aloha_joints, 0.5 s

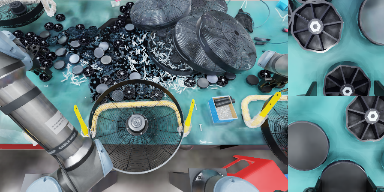R joints -120 -134 -91 -46 90 -31, 517 -731 21, -1 0 -100, 2 -100 0, 66. L joints -50 -134 -91 -44 90 55, 599 613 14, 0 0 -100, -26 -97 0, 87. Camera 86 -5 819, 42 0 -91, 0 -100 0
[-0.866, -2.347, -1.593, -0.771, 1.575, 0.958, 1.00, -2.089, -2.334, -1.582, -0.803, 1.567, -0.545, 0.75]

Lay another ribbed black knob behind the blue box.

[-0.866, -2.351, -1.597, -0.764, 1.575, 0.958, 1.00, -2.091, -2.344, -1.584, -0.799, 1.567, -0.547, 0.30]
